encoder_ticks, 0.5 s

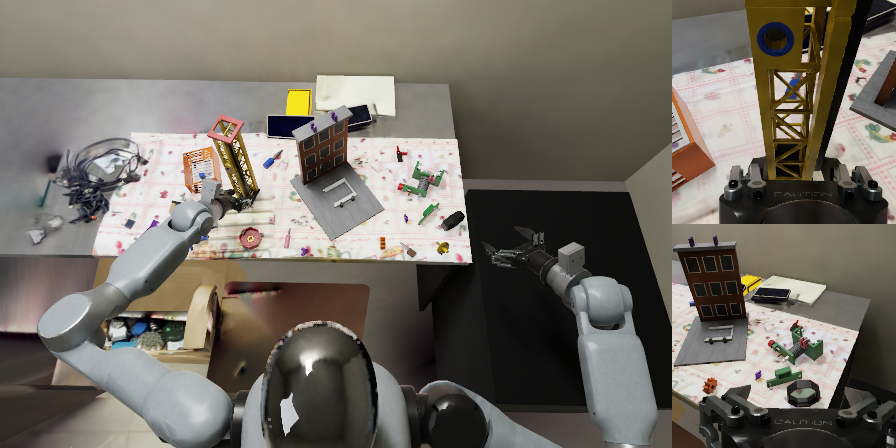R joints -129 29 103 113 64 -33 -35, 417 -435 246, 75 34 -57, 40 -92 -2, 101. L joints -9 -32 56 -86 -84 28 -8, 658 260 57, 65 -27 -71, -38 -92 0, 56. Camera -1 -19 1221, 43 -1 -90, -2 -100 0
583,2373,3217,3339,2781,1668,1655,101,1947,1684,2686,1070,1092,2371,1957,56

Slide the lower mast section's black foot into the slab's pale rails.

583,2373,3217,3339,2781,1668,1655,101,1894,1660,2740,1054,1123,2353,2030,14
